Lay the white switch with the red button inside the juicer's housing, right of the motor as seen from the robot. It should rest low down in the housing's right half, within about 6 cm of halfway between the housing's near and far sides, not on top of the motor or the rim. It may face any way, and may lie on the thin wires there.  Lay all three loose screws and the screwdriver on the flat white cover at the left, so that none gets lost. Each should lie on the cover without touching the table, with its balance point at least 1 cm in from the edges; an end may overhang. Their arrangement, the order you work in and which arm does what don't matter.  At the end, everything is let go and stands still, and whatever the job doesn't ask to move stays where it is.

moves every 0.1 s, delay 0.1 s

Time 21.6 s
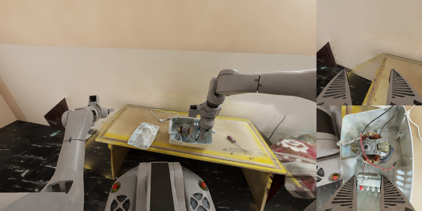C530 R558632390496598522521480596068e609535309 L407615434480545587598500522119e429592279 E500530

R499509499
R499507498
R499504498
R499502498
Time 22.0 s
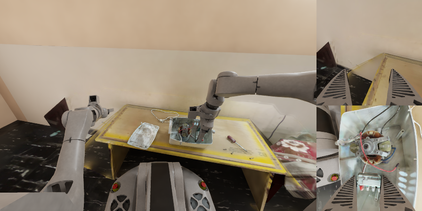C530 R558634390496598522521480596068e609536309 L407615434480545587598500522119e429592279 E500530

R499502498
R500502497
R500502498
R499502498
R500501498
hold
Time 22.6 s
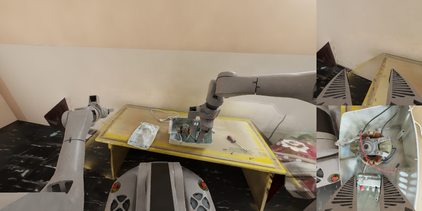C530 R557634390496598521521480596068e608536309 L407615434480545587598500522119e429592279 E500530

hold
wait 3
R500500500500500500514
R500500500500500500512
R500500500500500500511
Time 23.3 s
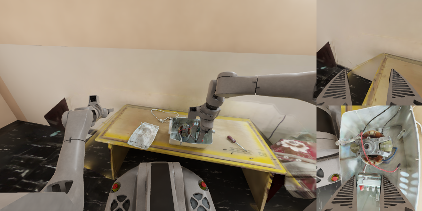C530 R557634390496598521521480596076e609536309 L407615434480545587598500522119e429592279 E500530

hold
hold
hold
hold
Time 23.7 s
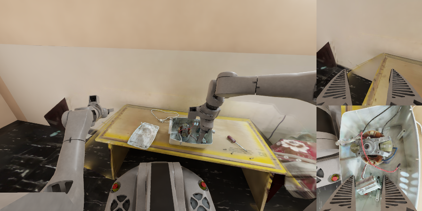C530 R557634390496598521521480596077e609535309 L407615434480545587598500522119e429592279 E500530

R500492498
R501485497
R503474495
R505466495501502501500
R513462497501507502500
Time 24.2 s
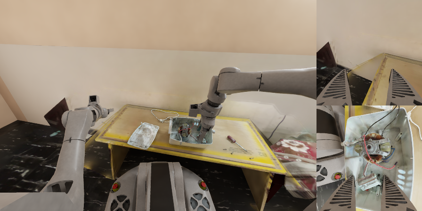C530 R558627387496598520522481596077e611533308 L407615434480545587598500522119e429592279 E500530

R520461499501512504500
R531465503502515505500
R541469504501516505500
R543480505501515504500
